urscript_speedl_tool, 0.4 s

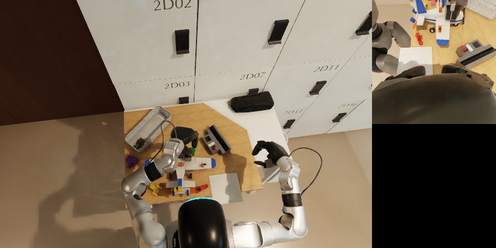R 272 920 335, -76 65 -6, -7 0 100, 24, tips -29 68 130, -28 98 125, -56 43 54. L 20 903 368, 29 94 -18, 48 3 88, 13, tips 6 74 128, 2 92 130, 43 42 58. Camera 1115, 0 88 47, 100 0 0

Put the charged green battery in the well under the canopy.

speedl(in_tool([0.000, 0.000, 0.000, 0.00, 0.00, 0.00]), a=5) # right
rq_move(176) # right
set_thumb([0.000, 0.000, 0.000]) # right
set_index([0.000, 0.000, 0.000]) # right
set_middle([0.000, 0.000, 0.000]) # right
speedl(in_tool([0.110, -0.021, 0.030, -0.17, 0.00, -0.47]), a=5) # left
rq_move(255) # left
set_thumb([0.000, 0.000, 0.000]) # left
set_index([0.000, 0.000, 0.000]) # left
set_middle([0.000, 0.000, 0.000]) # left
